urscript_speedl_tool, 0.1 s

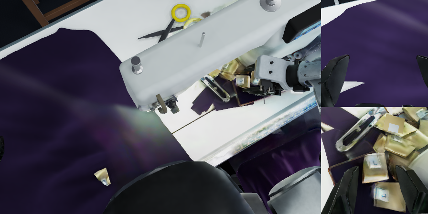R 211 697 242, -67 72 17, 16 -9 98, 45. L -368 616 76, -10 61 78, 99 -4 15, 82. Camera 723, 0 97 24, 100 0 0

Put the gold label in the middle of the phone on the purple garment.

speedl(in_tool([0.007, 0.003, -0.006, 0.00, 0.00, 0.00]), a=5) # right
rq_move(117) # right
speedl(in_tool([0.000, 0.000, 0.000, 0.00, 0.00, 0.00]), a=5) # left
rq_move(0) # left
